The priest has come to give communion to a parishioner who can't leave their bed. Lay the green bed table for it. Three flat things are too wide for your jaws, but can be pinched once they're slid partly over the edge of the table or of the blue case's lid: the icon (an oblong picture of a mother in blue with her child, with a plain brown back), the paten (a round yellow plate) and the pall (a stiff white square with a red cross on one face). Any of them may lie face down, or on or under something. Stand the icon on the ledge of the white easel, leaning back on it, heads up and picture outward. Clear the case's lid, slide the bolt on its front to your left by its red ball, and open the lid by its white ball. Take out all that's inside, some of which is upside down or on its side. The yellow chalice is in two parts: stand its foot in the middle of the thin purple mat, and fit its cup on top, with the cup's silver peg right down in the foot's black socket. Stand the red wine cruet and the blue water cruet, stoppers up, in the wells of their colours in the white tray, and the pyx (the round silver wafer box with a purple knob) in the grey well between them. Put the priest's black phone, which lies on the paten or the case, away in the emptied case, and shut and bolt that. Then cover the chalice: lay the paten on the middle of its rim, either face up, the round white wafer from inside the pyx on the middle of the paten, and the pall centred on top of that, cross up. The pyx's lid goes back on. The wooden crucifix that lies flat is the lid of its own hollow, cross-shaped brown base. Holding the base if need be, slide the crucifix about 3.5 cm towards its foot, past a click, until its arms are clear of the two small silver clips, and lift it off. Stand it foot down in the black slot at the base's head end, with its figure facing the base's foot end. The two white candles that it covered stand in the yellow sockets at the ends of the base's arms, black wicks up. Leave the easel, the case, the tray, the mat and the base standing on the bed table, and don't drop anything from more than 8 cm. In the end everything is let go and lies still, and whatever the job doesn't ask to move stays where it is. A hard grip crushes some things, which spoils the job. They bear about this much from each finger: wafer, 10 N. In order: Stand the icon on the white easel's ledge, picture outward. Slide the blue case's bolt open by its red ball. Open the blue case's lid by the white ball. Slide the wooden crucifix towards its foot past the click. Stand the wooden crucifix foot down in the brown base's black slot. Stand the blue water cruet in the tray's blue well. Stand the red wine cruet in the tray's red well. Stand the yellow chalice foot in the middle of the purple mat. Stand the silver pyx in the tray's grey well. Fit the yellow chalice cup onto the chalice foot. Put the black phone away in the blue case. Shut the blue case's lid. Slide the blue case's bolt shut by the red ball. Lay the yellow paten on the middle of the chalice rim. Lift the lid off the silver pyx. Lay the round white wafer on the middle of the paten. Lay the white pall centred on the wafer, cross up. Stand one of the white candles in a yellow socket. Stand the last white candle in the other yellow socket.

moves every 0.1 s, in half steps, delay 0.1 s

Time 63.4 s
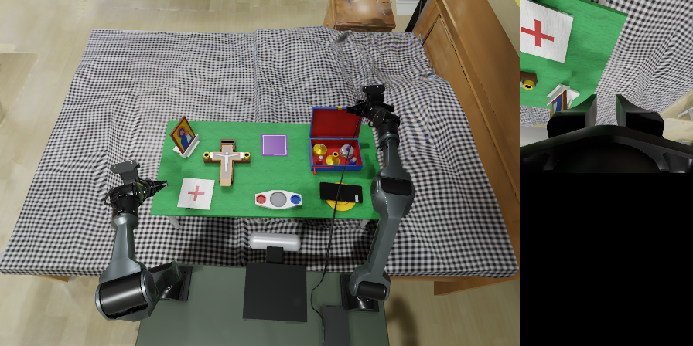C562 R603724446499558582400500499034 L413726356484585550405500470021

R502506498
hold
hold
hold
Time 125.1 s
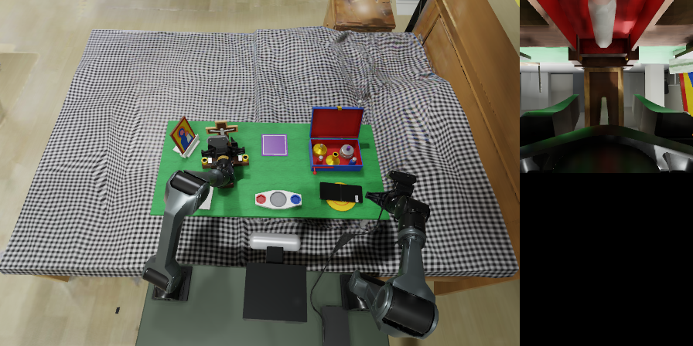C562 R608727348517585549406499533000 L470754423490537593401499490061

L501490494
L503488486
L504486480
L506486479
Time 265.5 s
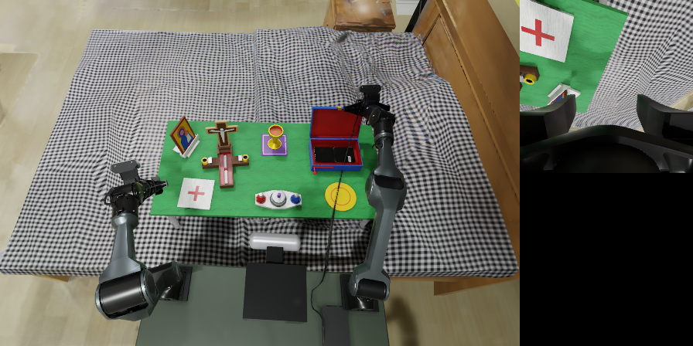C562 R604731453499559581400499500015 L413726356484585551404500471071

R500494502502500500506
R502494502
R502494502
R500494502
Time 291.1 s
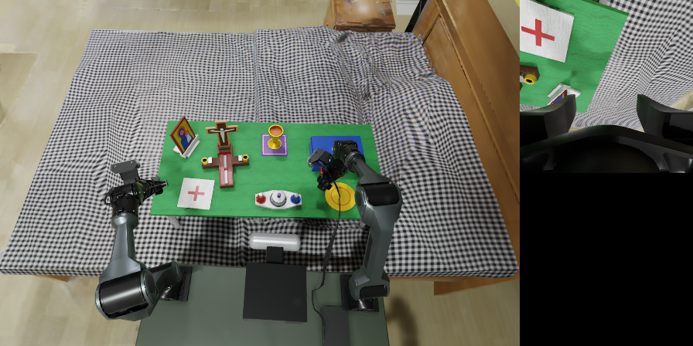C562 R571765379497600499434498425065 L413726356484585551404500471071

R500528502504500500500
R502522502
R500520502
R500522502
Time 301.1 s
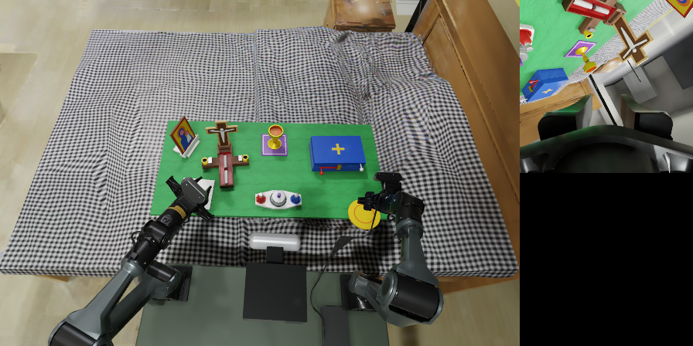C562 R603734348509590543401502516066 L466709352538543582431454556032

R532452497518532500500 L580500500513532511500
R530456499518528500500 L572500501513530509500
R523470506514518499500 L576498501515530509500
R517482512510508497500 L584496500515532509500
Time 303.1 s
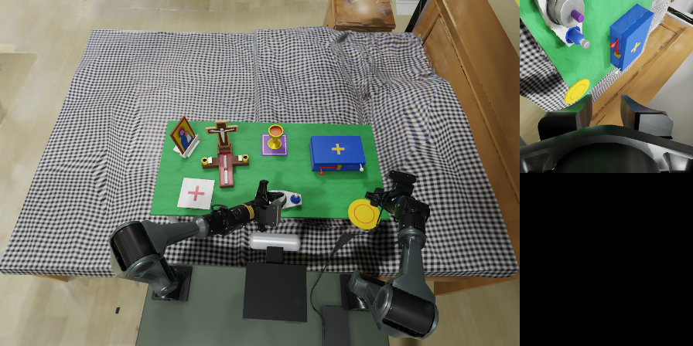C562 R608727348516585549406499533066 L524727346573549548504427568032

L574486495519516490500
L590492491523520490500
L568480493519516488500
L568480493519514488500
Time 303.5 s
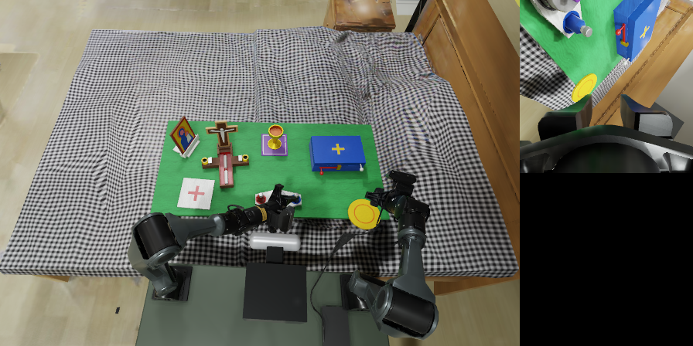C562 R608727348516585549406499533066 L535733346576548544512423563032

L576480493521516488500
L590486491525518487500
L566476494519514486500
L566474494521512484500
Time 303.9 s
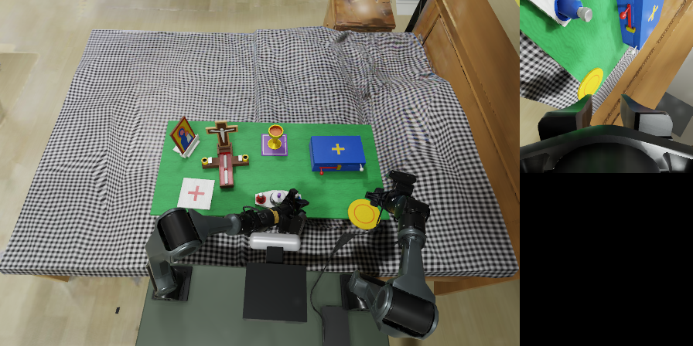C562 R608727348516585549406499533066 L545739345578547541519419556032

L572476493520514482500
L587480489526516481500
L565468492520512482500
L565468492522512480500
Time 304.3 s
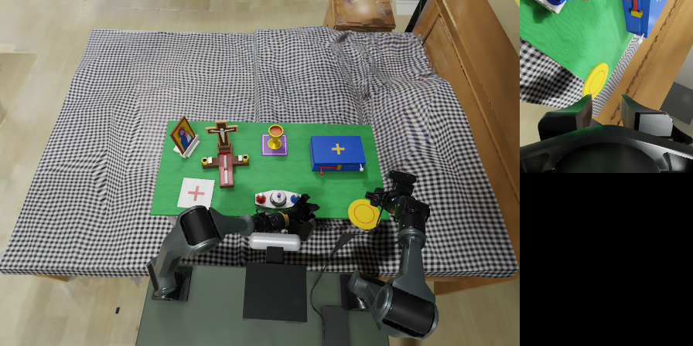C562 R608727348516585549406499533066 L555746344581545538524416548032

L572470493522512478500
L584476492526514477500
L563462492520510478500
L563460492522510478500
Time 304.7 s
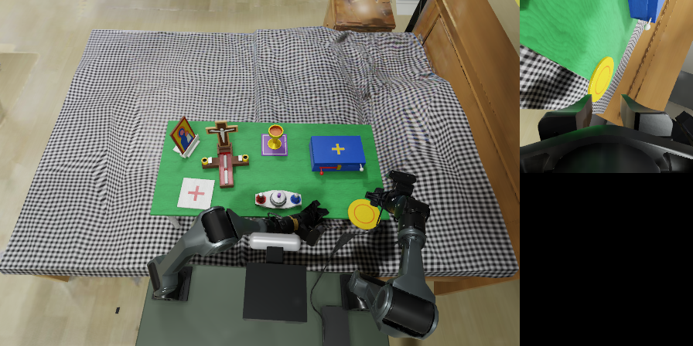C562 R608727348516585549406499533066 L564754343584541535527412539032

L570462493524510476500
L582470492528512473500
L562458492522508474500
L560458494522508474500
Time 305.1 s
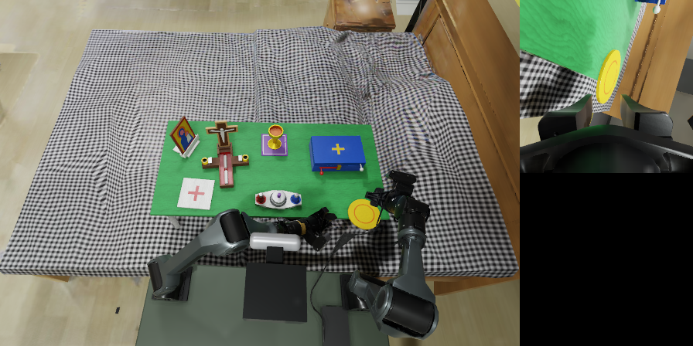C562 R608727348517585549406499533066 L573762342587537533528409529032

L564460496523508472500
L570464497525508469500
L558452494521508472500
L548446495519506472500
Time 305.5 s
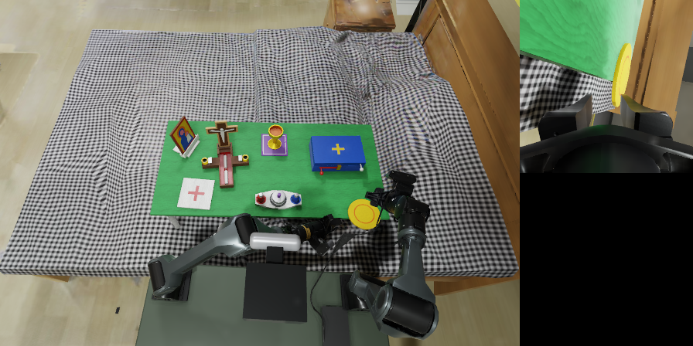C562 R608727348517585549406499533066 L579772341589532532527406519032

L544436498517504470500
L542432498517504470500
L540430496515504472500
L536424496513504473500
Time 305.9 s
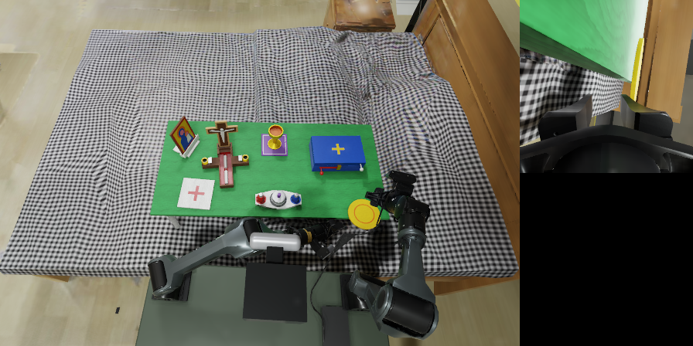C562 R608727348517585549406499533066 L582779341590529531526404513032

L536416498511502473500
L534412499511502473500
L536410498511502473500
L536410498511502473500
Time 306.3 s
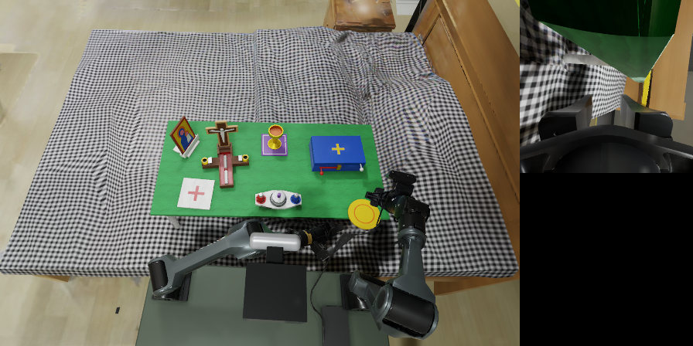C562 R608727348517585549406499533066 L584783341591527531525404510032

L534412499511502473500
L532406501509502473500
L530400501507502473500
L530394501507500473500
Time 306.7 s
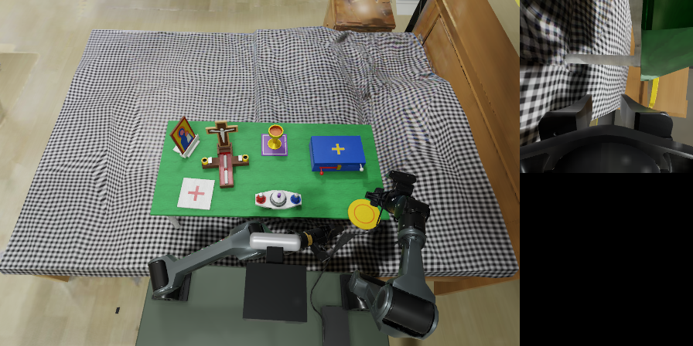C562 R608727348517585549406499533066 L584786340592526531525403508032

L528392501507500473500
L528392501508502475500
L528394501506500475500
L526404501506500477500
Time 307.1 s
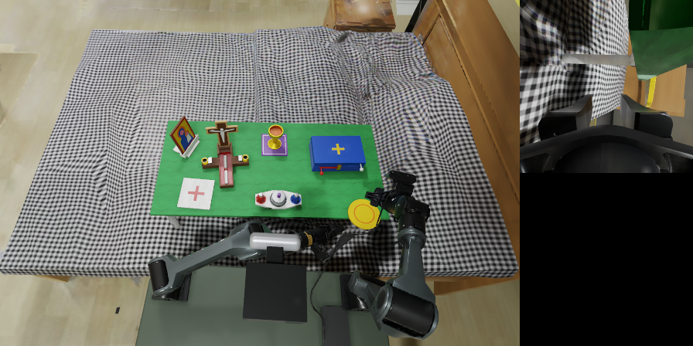C562 R608727348517585549406499533066 L585783340592524531523403507032

L520424500504500481500
L510454501501500490500
L502482502
hold
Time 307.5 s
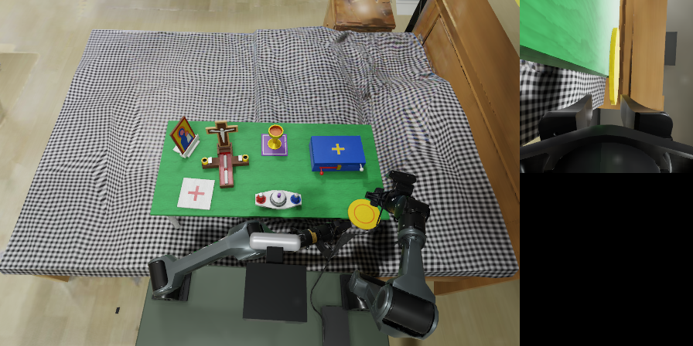C562 R608727348517585549406499533066 L589772340594514531514401504032

L498506502
L498508502
L498506502
L498506500
L498506500
L498506500
L498506500
L498504500
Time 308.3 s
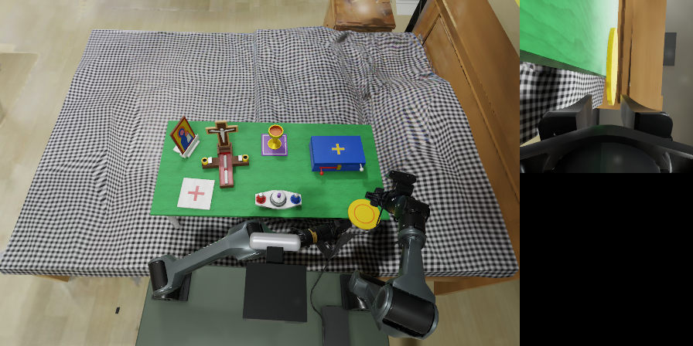C562 R608727348517585549406499533066 L589772340594514531514401505032

hold
hold
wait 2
L512500503
L523498508
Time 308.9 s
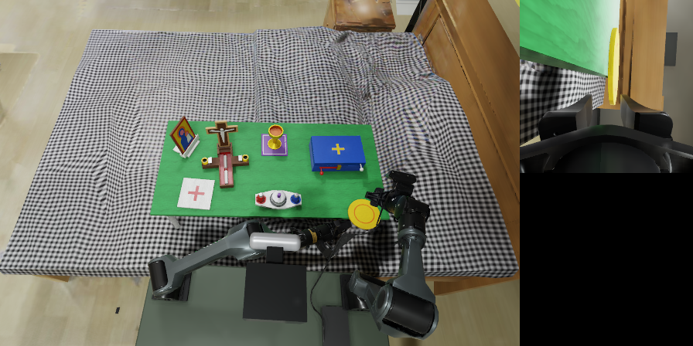C562 R608727348517585549406499533066 L589773340594515531514401505032

L521498506
L521502508
L521506506
L521508508
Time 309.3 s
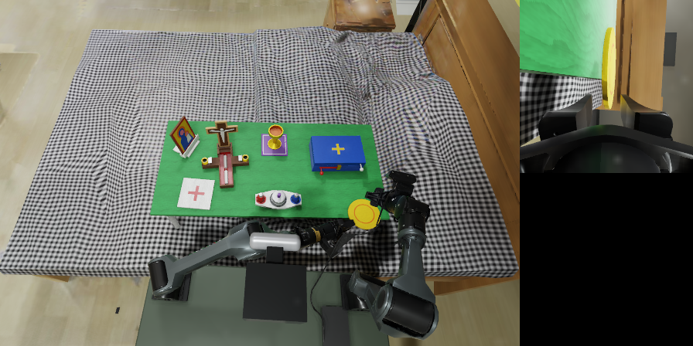C562 R608727348517585549406499533066 L592771341594515531514401505032

L515506505
L515504505
L517504504
L519502506
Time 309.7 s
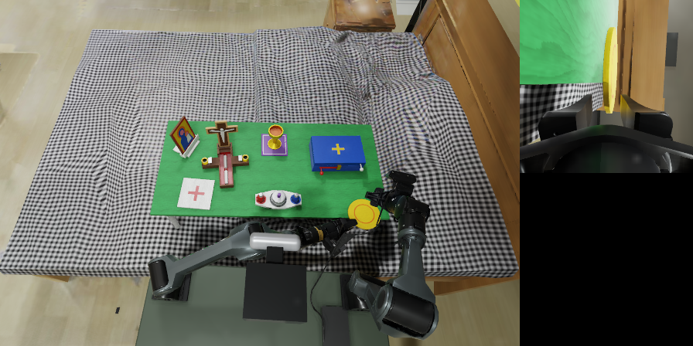C562 R608727348517585549406499533066 L594772342594515531514401505032

L519502506
L512502503
L508500501
L504500500
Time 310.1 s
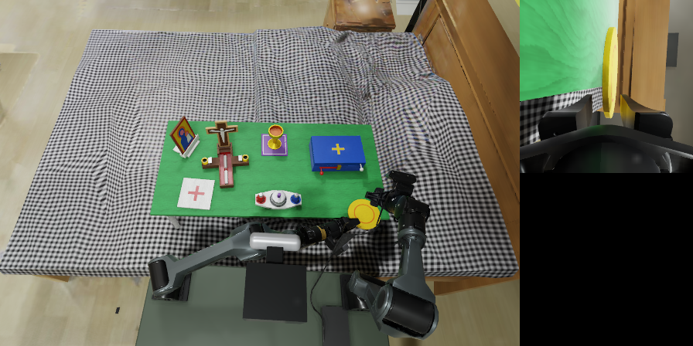C562 R608727348517585549406499533066 L597772343594516531515401505032

L504500500
hold
hold
L502500500502500498467
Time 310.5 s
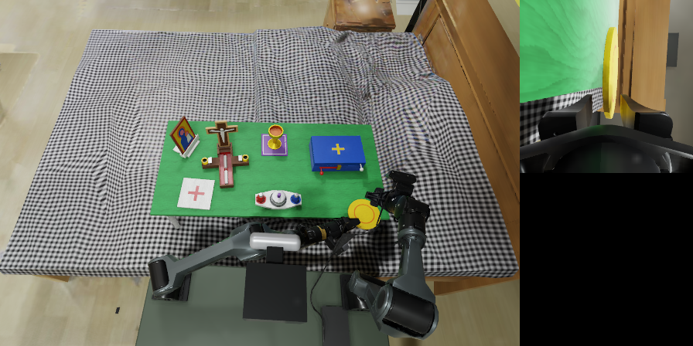C562 R608727348517585549406499533066 L597772343594515531515401505032

L502500500502500498467
L502500500502500500482
L498510500500500504493
L496514500498500504493
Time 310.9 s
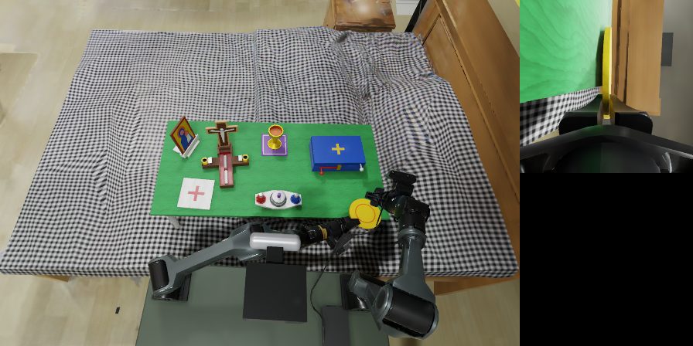C562 R608727348517585549406499533066 L598770343594512531512401504007

L496514500498500504494
L496500498
L496486498
L498474498
L498466498
L500470498
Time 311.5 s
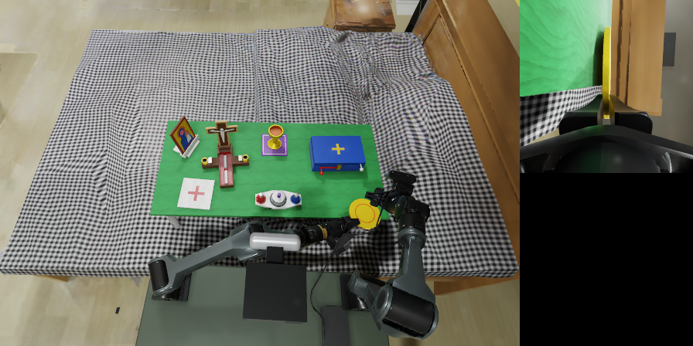C562 R608727348517585549406499533066 L597769343594515531514401505007

L500474500
L502478500
L502478500
L502478500
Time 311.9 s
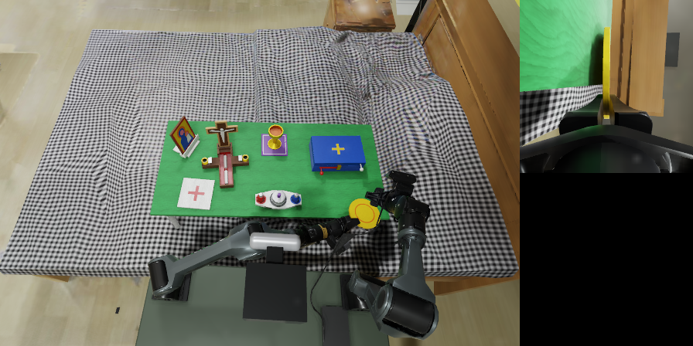C562 R608727348517585549406499533066 L597769343594516531516401505006

L502478500
L502480500
L504484500
L504484500
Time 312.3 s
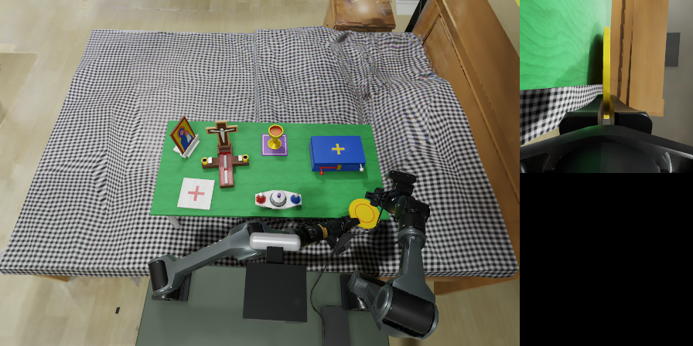C562 R608727348517585549406499533066 L597768343594517531516401505006

L504486500
L504486502
L502488502
L502488500
L502488500
L502492502
L502494502
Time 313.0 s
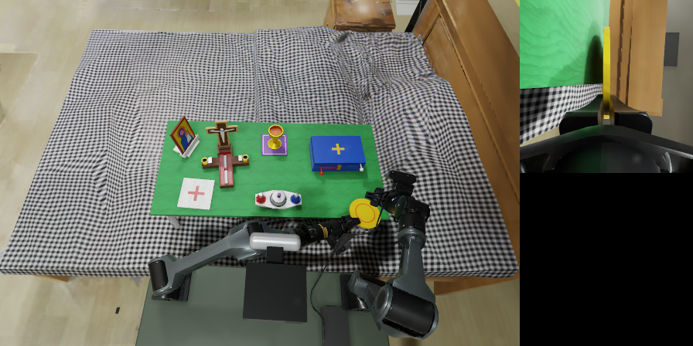C562 R608727348517585549406499533066 L597767343594516531515401505006

L500496500
L500496500
hold
hold
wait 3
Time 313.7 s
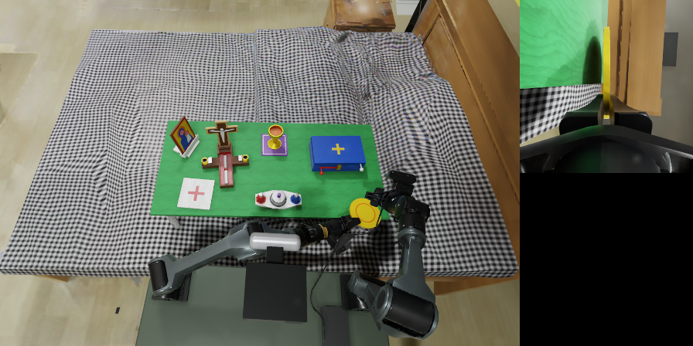C562 R608727348517585549406499533066 L597767343594516531515401505006

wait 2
L486482501
L472462501502498500494
L451436509502488498494
L434420521502480498494
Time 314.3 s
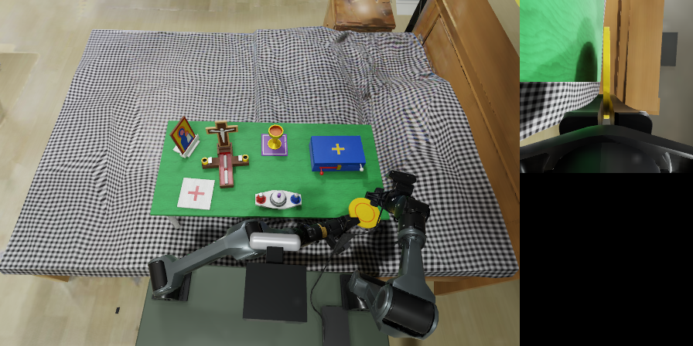C562 R608727348517585549406499533066 L595763342594515531515401505006

L421414536502470498494
L414416547500464500494
L409424559500460500494
L408434565500458502494
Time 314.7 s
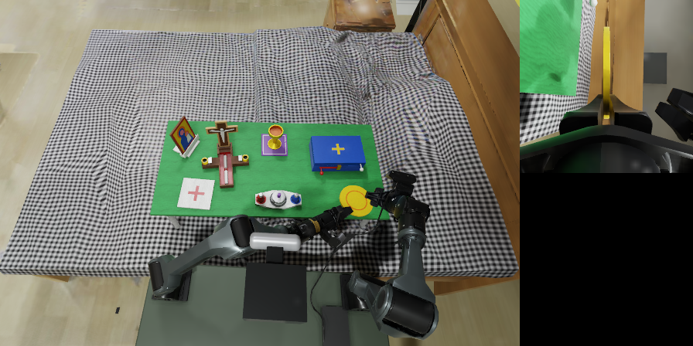C562 R608727348517585549406499533066 L583746347588512545511401505006

L416454567500460502494
L424470568500464504494
L432484563499468506494
L436492563499472506494
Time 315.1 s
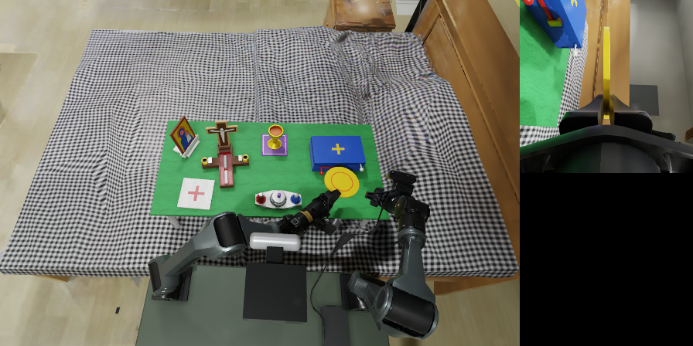C562 R608727348517585549406499533066 L571733358576510564507401507006

L438494562501472506494
L440498562501474506494
L440502564501474508494
L440506566499474508494
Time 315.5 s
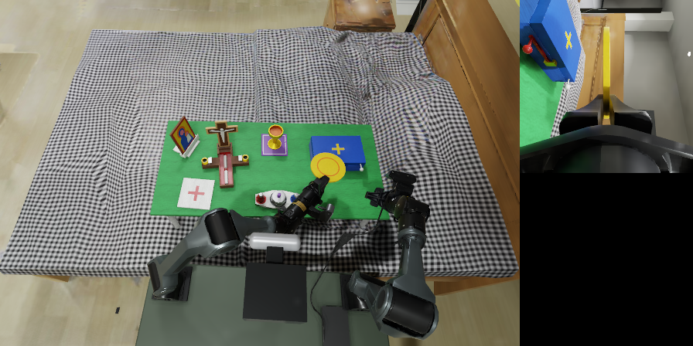C562 R608727348517585549406499533066 L561727368565509576504400508006

L442510566499476508494
L444514568499478508494
L447514570501480508494
L450514567501482508494
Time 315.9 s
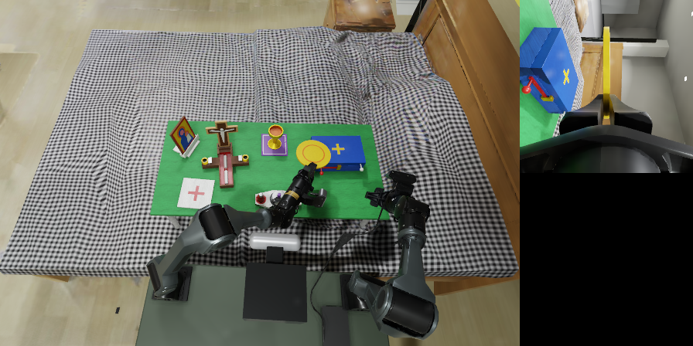C562 R608727348517585549406499533066 L550725379552509585503400509006

L453516569501484508494
L455520569501484508494
L457524569499486508494
L457534571499490508494
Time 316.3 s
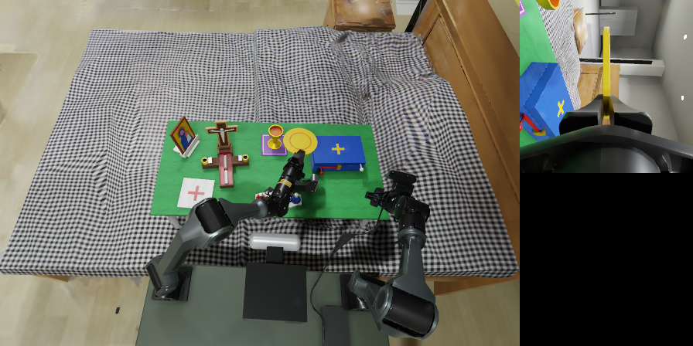C562 R608727348517585549406499533066 L541722391541508591501400508006

L459546570499494510494
L461554570497496512494
L464560568497502512494
L470560565495506511494
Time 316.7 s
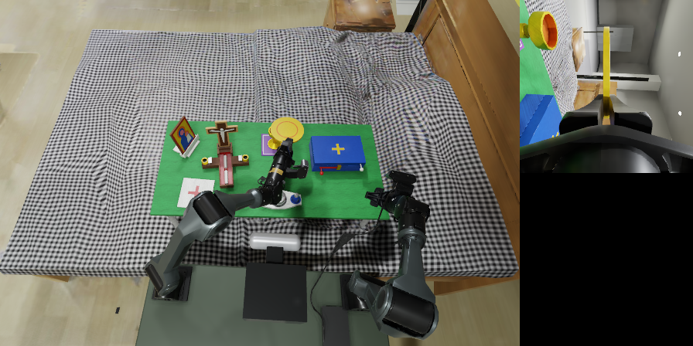C562 R608727348517585549406499533066 L531723403532507594499400507006

L476564559495510511494
L488560541493510511494
L497566526493510511494
L504568518493510509494
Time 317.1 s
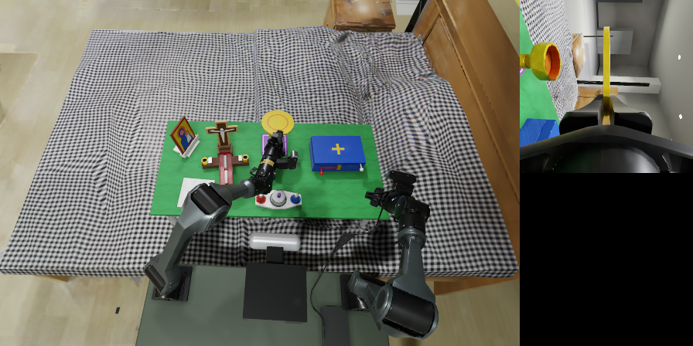C562 R608727348517585549406499533066 L524726413532507595500400507006

L507570513493510509494
L507566511495508509494
L505560510495506509494
L503552510497506506494
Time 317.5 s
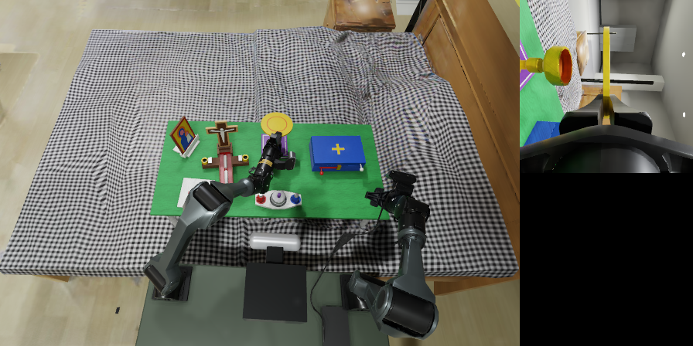C562 R608727348517585549406499533066 L523732415534508594501400509006

L503548508497506506494
L501546508499504506494
L501546508499504506494
L503540506497504506494
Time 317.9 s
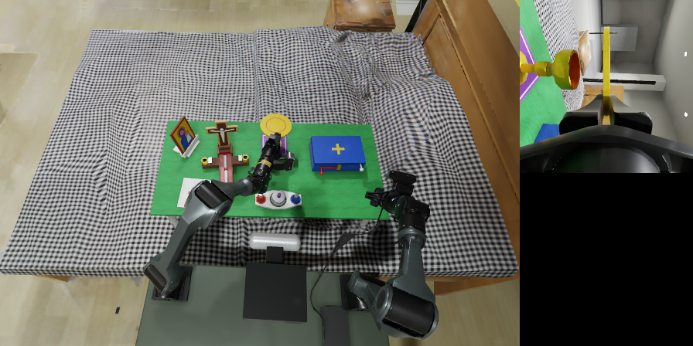C562 R608727348517585549406499533066 L523735416534509594501400509006

L504536504497504506494
L506532501497504506494
L506532501497506506494
L506534499497506506494
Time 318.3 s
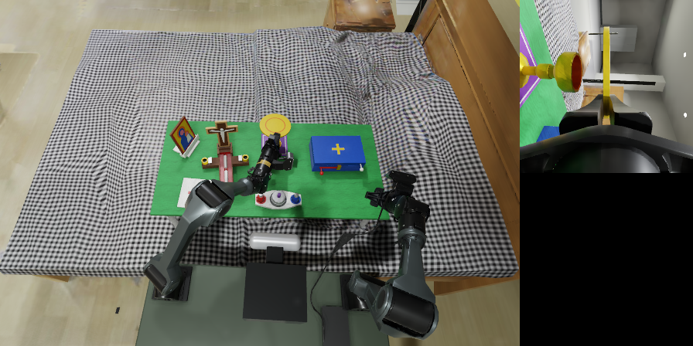C562 R608727348517585549406499533066 L522736416534508594501400509006

L506534499497504506494
L506528499497504506494
L504518500
L502506500
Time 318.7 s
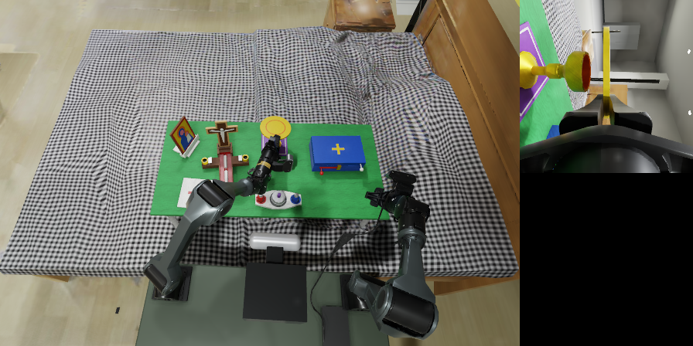C562 R608727348517585549406499533066 L523740416535510593503401510006

hold
hold
hold
hold
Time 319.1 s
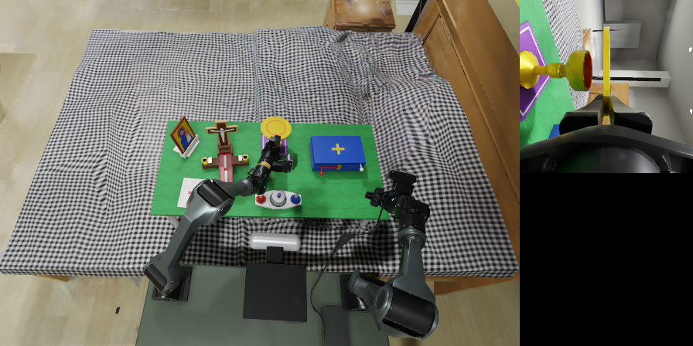C562 R608727348517585549406499533066 L523740416536511593504401510006

hold
L503506506
L503510510
L503510508
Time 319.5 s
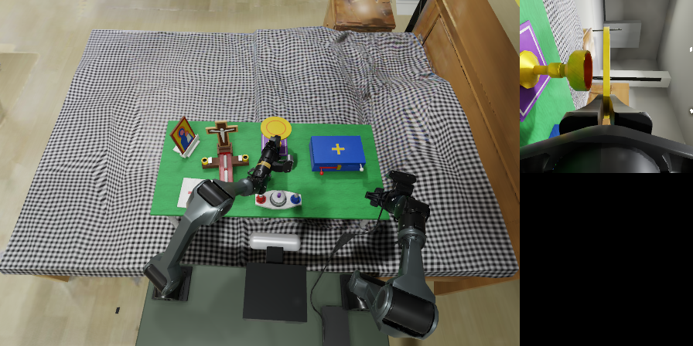C562 R608727348517585549406499533066 L523740417536511593504401510006

L503514508
L505514508
L505512508
L502514504
